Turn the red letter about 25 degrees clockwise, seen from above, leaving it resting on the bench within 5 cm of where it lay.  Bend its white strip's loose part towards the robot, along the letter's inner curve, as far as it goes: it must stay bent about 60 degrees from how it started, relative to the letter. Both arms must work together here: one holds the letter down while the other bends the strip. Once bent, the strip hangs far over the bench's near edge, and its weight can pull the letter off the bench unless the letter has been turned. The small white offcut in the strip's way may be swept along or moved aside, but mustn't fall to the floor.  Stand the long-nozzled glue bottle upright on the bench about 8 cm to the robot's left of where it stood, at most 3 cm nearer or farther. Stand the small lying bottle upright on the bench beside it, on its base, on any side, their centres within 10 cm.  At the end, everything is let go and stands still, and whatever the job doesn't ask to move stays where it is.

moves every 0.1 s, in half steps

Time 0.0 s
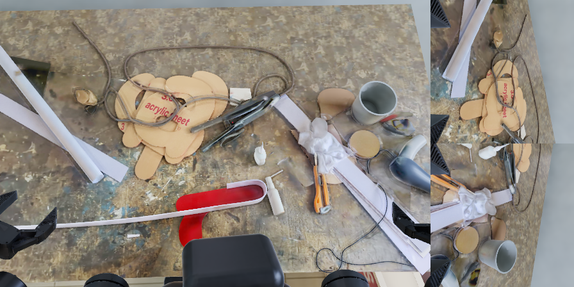C570 R614727302471558576593500536103e598737202 L392725300528558577593504463104e407737200

R500498503e503498500
R500496507499496494500e514490501
R498490513497492488500e530478500
R495488519495486484500e544466501
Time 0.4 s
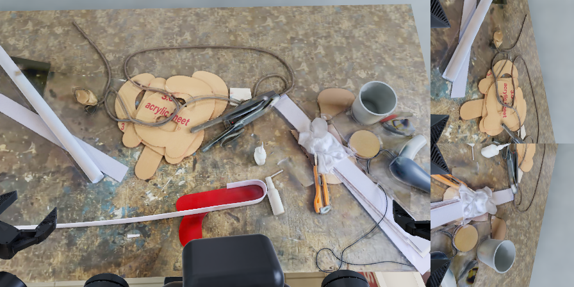C570 R614726304471560575592495539103e602734202 L392725300528558577593504463104e407737200

R491484528495482481500e558454504
R488484536493480477500e567442508
R479484541492476474500e574430516
R465486546492470471500e575420524
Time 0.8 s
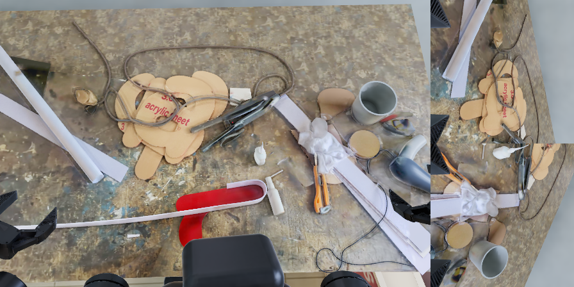C570 R610722312471568568583482553103e615722205 L392725300528558577593504463104e407737200

R454490548490468470500e576410535
R440496550489464472500e574400548
R426506552488460473500e568394562
R413516549485460474500e559392578
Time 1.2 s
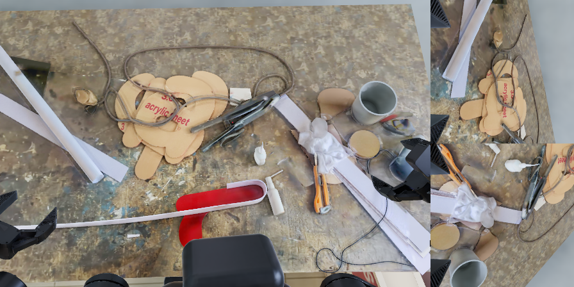C570 R600721321470576557565473571103e627706212 L392725300528558577593504463104e407737200

R399528541484458475500e547392591
R386538531484456478500e532398600
R377548520483456482500e517404606
R372558506484458485500e503412615
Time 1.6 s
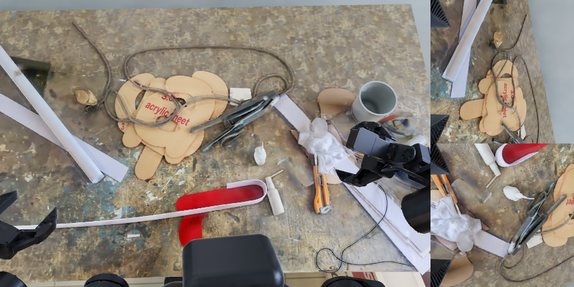C570 R574728329467587538534473590103e634683235 L392725300528558577593504463104e407737200

R370564492482460487500e489424620
R370572476480460490500e477436623
R373572466480462493500e465446619
R383568456480466493500e457456613
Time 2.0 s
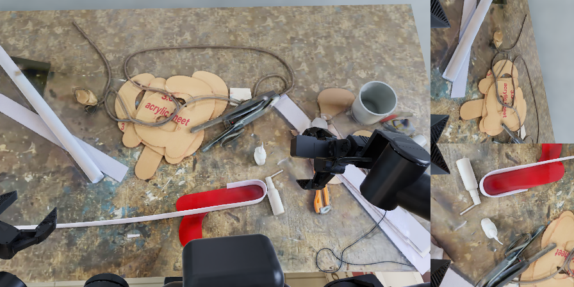C570 R548742324465592518507484598103e629671257 L392725300528558577593504463104e407737200

R391564448482470494500e450470605
R401562442482472497500e450480593
R414554442484476498500e451488578
R431548445486482499500e453494565
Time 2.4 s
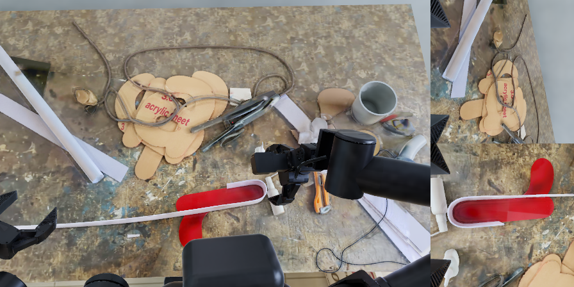C570 R529753314466594501489495599103e620667275 L392725300528558577593504463104e407737200

R446536452488486499500e461498551
R461528463491488498500e469500537
R475516476496492499500e480500523
R490506490e493500510
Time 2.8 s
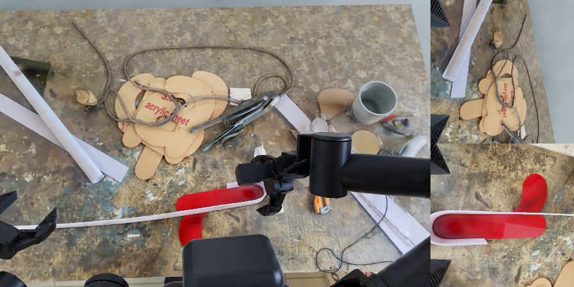C570 R523757308466594495483499598103e615666282 L392725300528558577593504463104e407737200

R498502496
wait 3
L503504502500502500500e500500500
L514518511499510502500e502502501
L530538520496520502500e502504504
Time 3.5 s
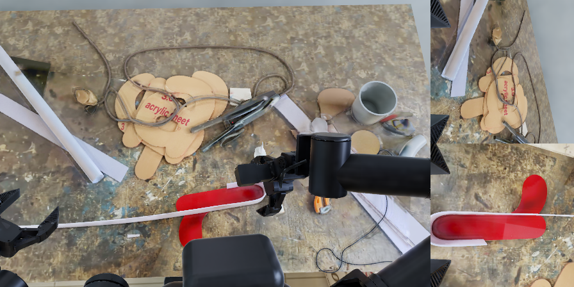C570 R522757307466594494483500598103e615666282 L394727302531559575591505459104e407737200

L547560528493528500500e504506505
L566576532493536500500e505508506
L586592532492542501500e508508506
L603604526491548498500e511510506
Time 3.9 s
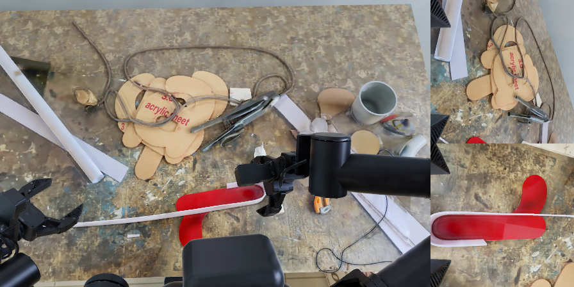C570 R522758307466594494483500598103e615666282 L405740308545562565580505440104e408739201

L620610513492552497500e514510505
L634614499494554495500e516510502
L645612482495554494500e518510499
L648604467496552492500e518510499
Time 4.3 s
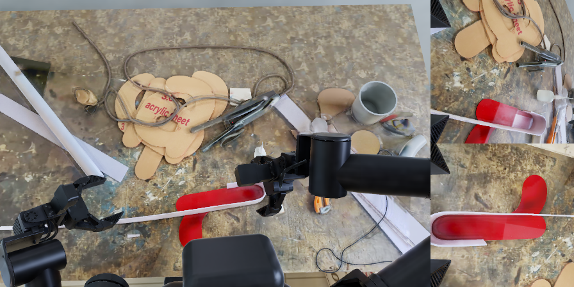C570 R522758307466594494483500598103e615666282 L434764308568562538547502412104e411741202

L642592455497550490500e517508498
L630576448499544492500e514508498
L610560448499536492500e512506497
L584542456499528492500e511504498
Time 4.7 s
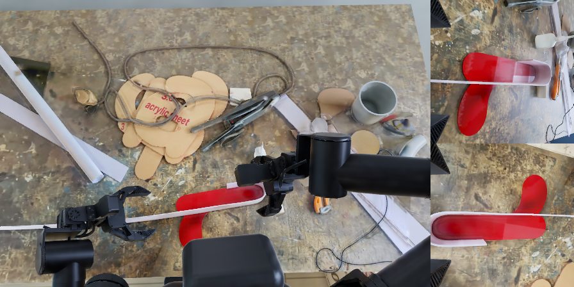C570 R522758307466594494483500598103e615666282 L458777299580558517520501402104e414742202

L550526470499516494500e507502498
L521512486498506499500e504502498
L505504496
hold
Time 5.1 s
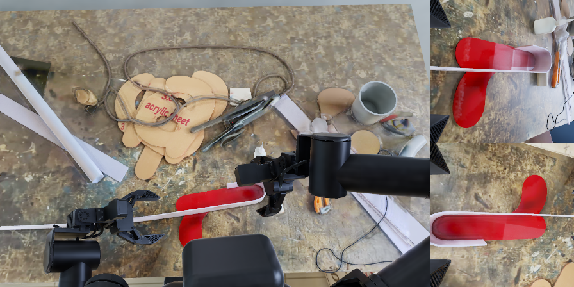C570 R522758307466594494483500598103e614667283 L462780296581558512515500401104e414743202

hold
hold
R487530510e485510519
R462598527497502500500e452538557
R447660530e424568580
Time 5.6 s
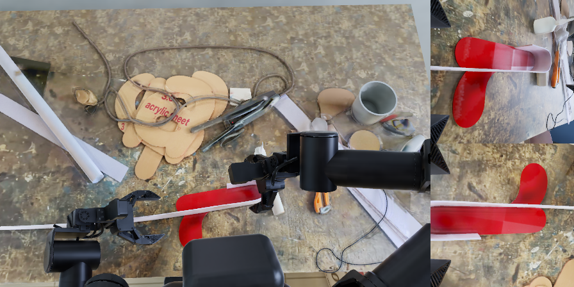C570 R517769312465594495483499599103e609670288 L462780296581557512515500401104e414743202

R457650510497500498500e432568564
R483580492e465538529
R497522498
R501500506
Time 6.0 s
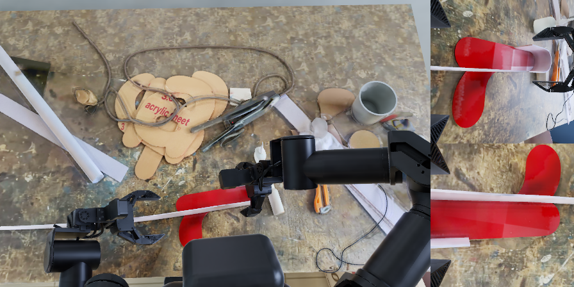C570 R513783311466594493483501599103e602677295 L462780296581557512515500401104e414743202

R501500506
R501500506
R501500506
R501500506
R501498506
hold
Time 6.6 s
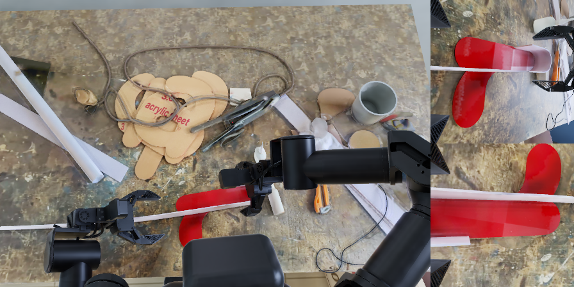C570 R513783312466594494483501599103e602677295 L462780296581557512515500401104e414743202

hold
hold
R500500503501500498460 L500500500500500500460
R500500503501500498460 L500500500500500500460
R499498502500500500460 L500500500500500500460
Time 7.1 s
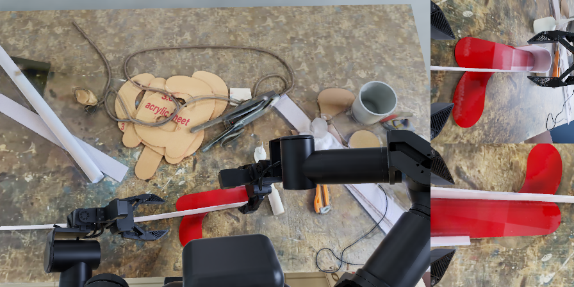C570 R513784312467594494483500599083e602677295 L462780296581557512515500401082e414743202

R500498500500500500460 L500500500500500500460
R500498500500500500460 L500500500500500500460
R500500500500500500460 L500500500500500500460
R500500500500500500460 L500500500500500500460
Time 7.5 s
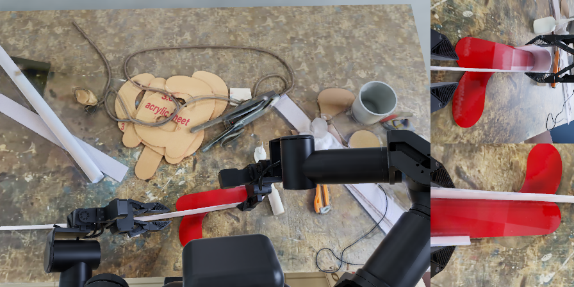C570 R513784312467594494483500599065e602677295 L462780296581557512515500401023e414743202

R500500500500500500460 L500500500500500500471
L500500500500500500485
hold
hold
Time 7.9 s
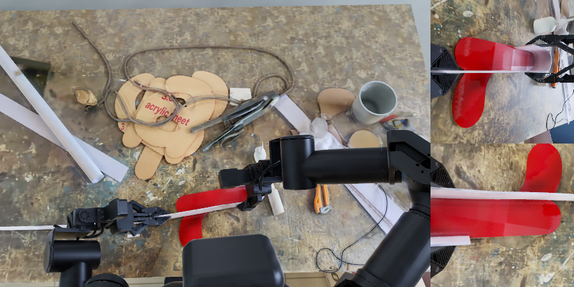C570 R513783312467594494483500599065e602677295 L462780296581557512515499401003e414743202

hold
R498500499500502500490 L498500499500498500499
R498502499500506500490 L495500496500496500499
R498500496500510500490 L494500495500492500499
R496500495499512502490 L492500494500492500499e493484477
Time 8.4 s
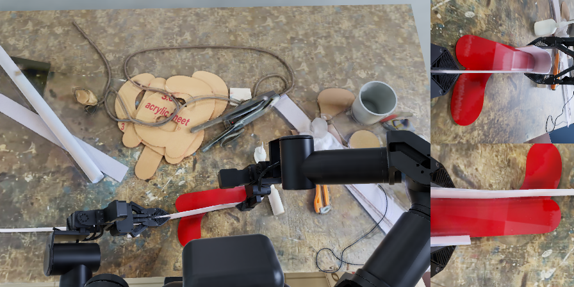C570 R513783312466594496486499599064e602678295 L462780296581557514518500402003e415742200

R496500492499514502490 L492500494500490500499e492482474
R494502488497514500490 L490502490500490500499
R494502488498514499490 L490502490500488500499
R494500488498516499490 L489500492500486500499
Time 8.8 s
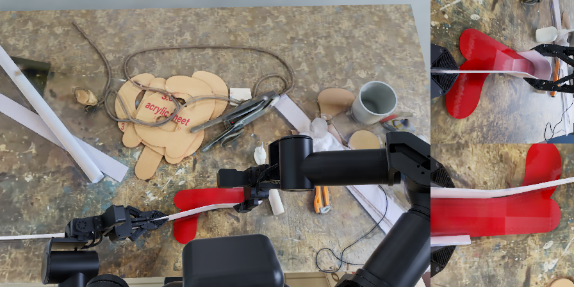C570 R512783311466594500497499600064e602679295 L461780294580557520524500403003e416740195

R494500485497516500490 L489500492500486500499
R492502484499516502490 L490502490500486500499
R492502484499518502490 L490502490500484500499
R492500484497518500490 L491502488500482500499e507472460
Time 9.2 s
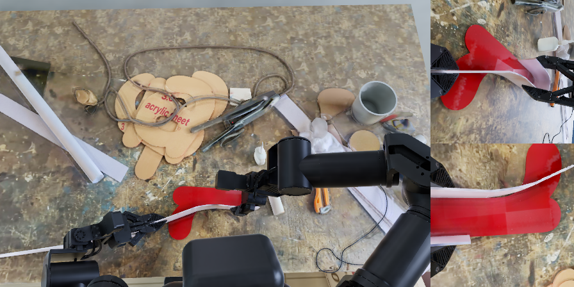C570 R511783310466594505511499599064e602682295 L459779293577557529535500406003e420737189

R491500486497516500490 L492502487499482502499e501468458
R491502486497514500490 L492502481499484502499
R491500486497514500490 L493502482499482502499
R491500486497514500490 L495502484499482502499
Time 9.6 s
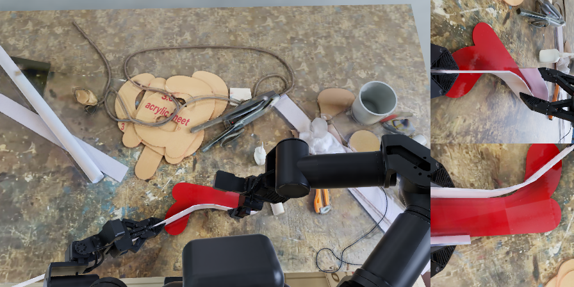C570 R509784308467594508522499598064e601684295 L459779290573557538546500411003e423732181

R492500487497512500490 L496502482499482502499e500456460
R491500488499508502490 L498502483500482500499e489450459
R495502486 L499506482497490500499
R497502488497504500490 L500506483497490500499
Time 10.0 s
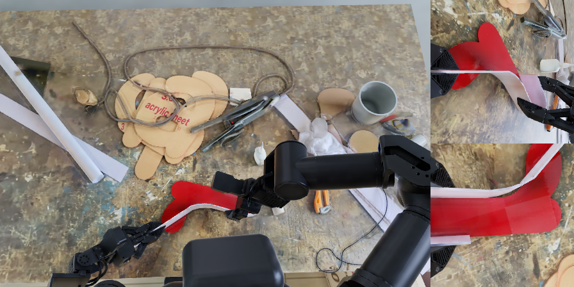C570 R508783307467594510527499596064e601685295 L459779288569557545555500416003e423725175

R497502490 L502504487499490502499
R499502492 L502504487499490502499e483462480
R499500492 L501504488497490500499e470458483
R497502490497502500490 L500504487
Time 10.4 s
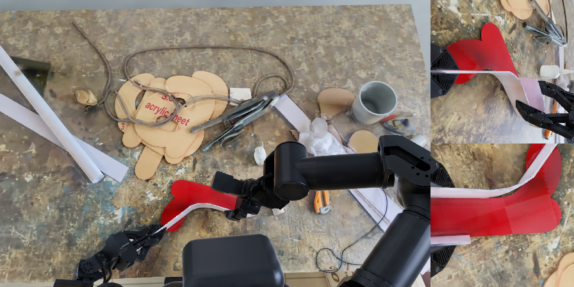C570 R508783307467594511528499596064e601685295 L459779287566557550561500420003e423720171

R499502492 L500504490499496502499
R499500494 L500504493499494502499
R499500494 L502504491499492502499e482470491
R499502494 L502502491500494500499e473468492
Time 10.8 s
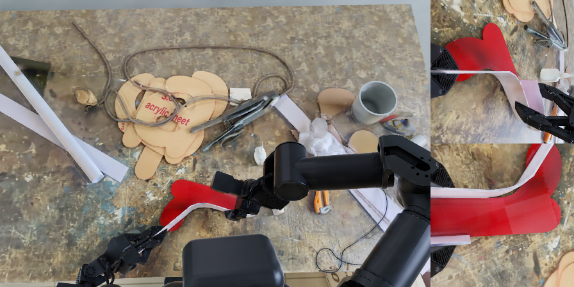C570 R508783307467594511529498596064e601685295 L460779286563557553564500423003e422717170

R499502492 L500504490499496502499
R500502493 L500504493
R500502493 L500502493499496502499
R500502493 L500502493500496500499e485480496
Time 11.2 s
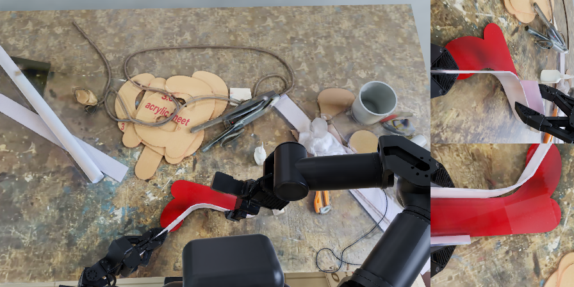C570 R508783307467594511529499596064e601685295 L460779285562557554566500425003e421714168

R500502493 L500504493500494500499e481476495
R500502493 L500504493
R500502493 L500502493499496502499
R500502493 L500502493499496502499
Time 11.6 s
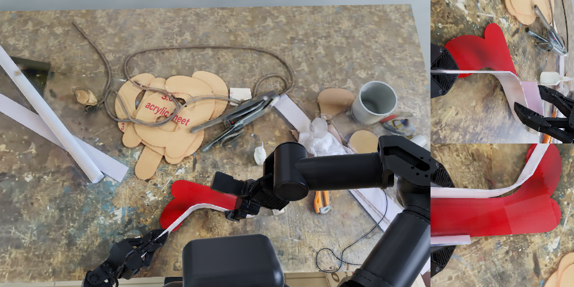C570 R508783307467594511529499596064e601685295 L461779284560557556568500427003e419711168

R502500494 L502504494497494500499
R501500496 L502504494e487482498
R501500496 L501502496e480482500
R498500496 L497502498
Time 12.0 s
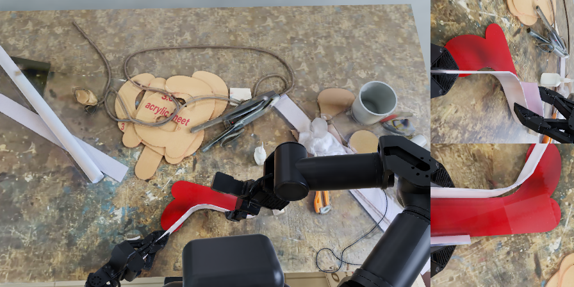C570 R508783307467594511529499596064e601685295 L462779283559557557569499428003e418709167

hold
hold
hold
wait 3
L497502500502498501529
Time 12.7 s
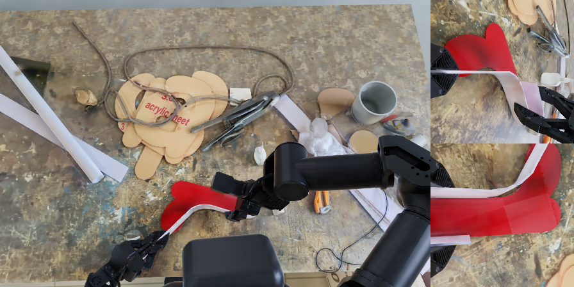C570 R508784306467594510529499596064e601685295 L461779283559557557570500428005e418708167

L497502500502498501529
L502502497498500499523
L505500496498500499508
L506498499
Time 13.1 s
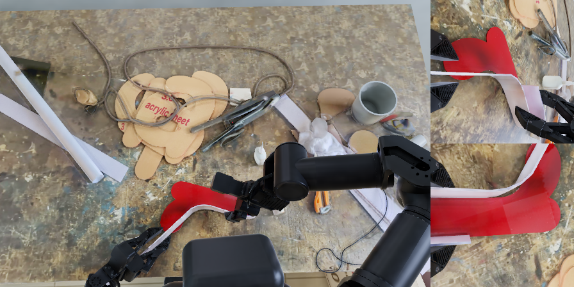C570 R508784306467594510529500596064e601685295 L461780283558558558571500429029e418708167

L506498499
L505498496
L505498496
L514470505505502494500
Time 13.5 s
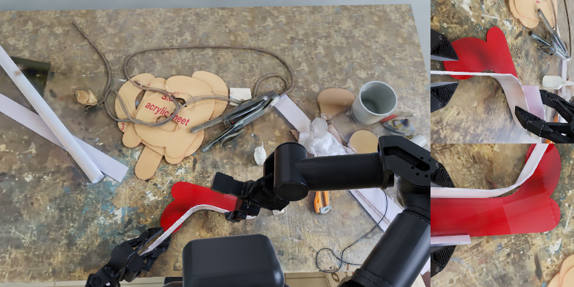C570 R508784306467594510529500596064e601685295 L461780283558558558571500429029e418708167

L521440516511502488500
L503414525512504487500
L481404528511506488500
L445414533508508496500e464498515
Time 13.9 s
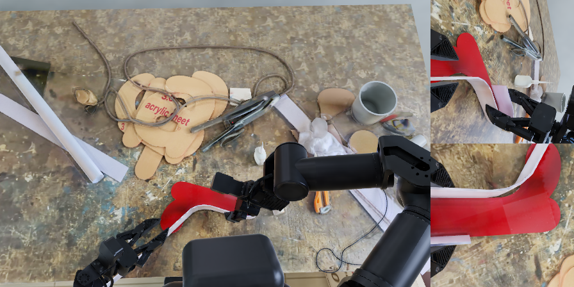C570 R508784306467594510529500596064e601685295 L461765287564548560569499428029e418707166

L421426538504508501500e449506527
L411434538502510504500
L408432538503510502500
L418440536503510502500
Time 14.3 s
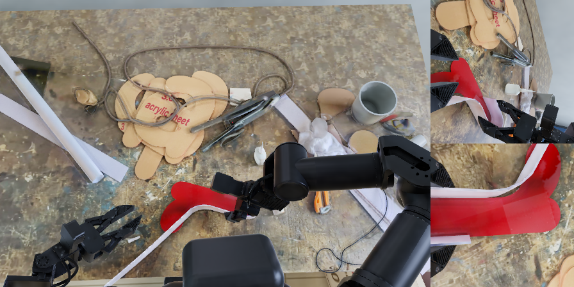C570 R508784306467594510529500596064e601685295 L445751294568546557565498424029e409709172

L430448532502508504500
L464470518502506504500
L490488507
hold
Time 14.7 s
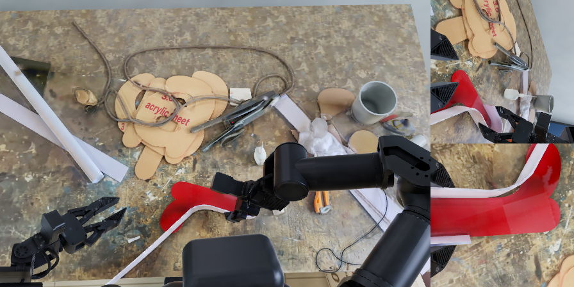C570 R508784306467594510529500596064e601685295 L436745298569547555562500422029e402710177

hold
hold
hold
R500500500500500500527
R500500500500500500527
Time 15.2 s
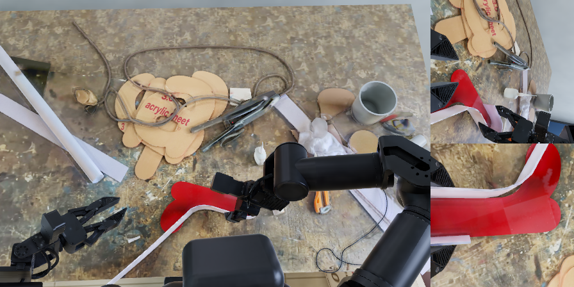C570 R508784306467594510529500596072e601685295 L436744298569547555562500422029e402710177

R500500500500500500524
R502500501500500500512
hold
hold
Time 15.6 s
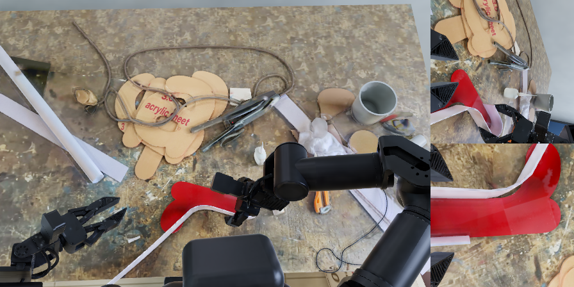C570 R508784306467594510529500596090e601685295 L436744298569547555562500421029e402710177

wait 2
R502470501
R500438500
R505416514502506501500
R512412524503512502500
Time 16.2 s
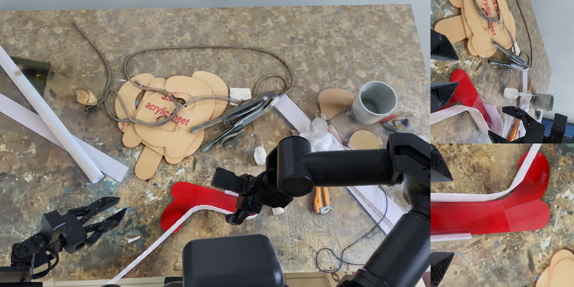C570 R509772306467594510531501595090e603679294 L436744298569547555562500421029e402710177

R522430537506526502500
R530448543508536503500
R536462542505538506500
R537464543505538506500
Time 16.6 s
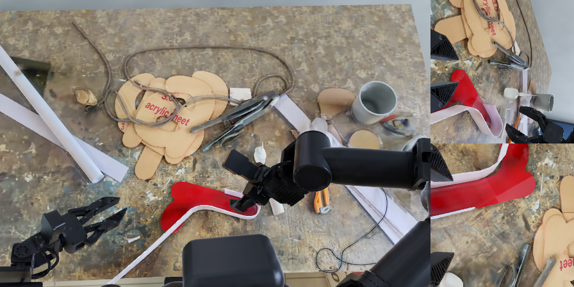C570 R515762314468592522553498585090e610675288 L436744298569547555562500421029e402710177

R539464542504540505500
R537462541504538505500
R537464541506538505500
R536464542506540505500
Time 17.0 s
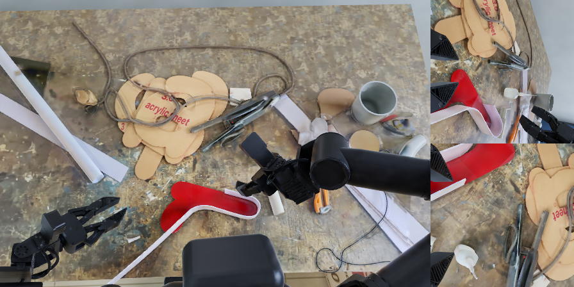C570 R522754323473590534575497567090e616674282 L436744298569547555562500421029e402710177

R537466538504538505500
R537464541504538505500
R537464541504538505500
R537464541505538506500
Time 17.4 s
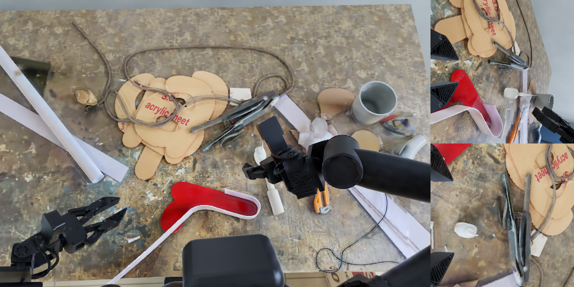C570 R529748331479588542588498547090e619673278 L436744298569547555562500421029e402710177

R532468534504534505500
R527472528502530504500
R514484515502516501500
R505494504
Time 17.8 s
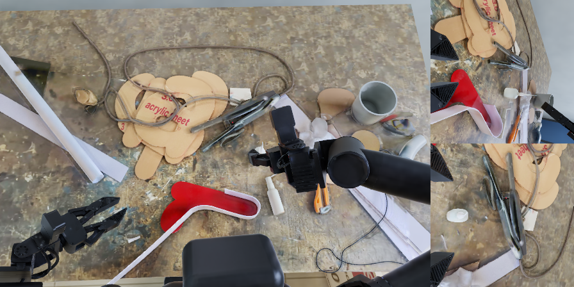C570 R534743337486587548596500529090e621673276 L436744298569547555562500421029e402710177

hold
hold
R497520508e495506506
R492572527498504503500e483520525
R488636539e470536543
